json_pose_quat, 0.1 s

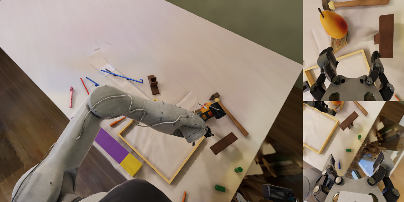R 413 -253 217, 62 35 -70, 50 -87 0, 120. L 584 23 102, 60 -14 -79, -34 -94 -8, 103. Camera 177 17 868, 38 33 -86, 66 -75 0
{"right": {"position": [0.413, -0.253, 0.217], "rotation": [0.097, -0.892, -0.239, -0.372], "gripper": 0.120}, "left": {"position": [0.584, 0.023, 0.102], "rotation": [0.016, 0.929, -0.177, 0.324], "gripper": 0.103}}

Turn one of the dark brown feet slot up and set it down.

{"right": {"position": [0.413, -0.252, 0.217], "rotation": [0.098, -0.891, -0.239, -0.372]}, "left": {"position": [0.551, -0.032, 0.104], "rotation": [0.025, 0.943, -0.165, 0.288], "gripper": 0.104}}
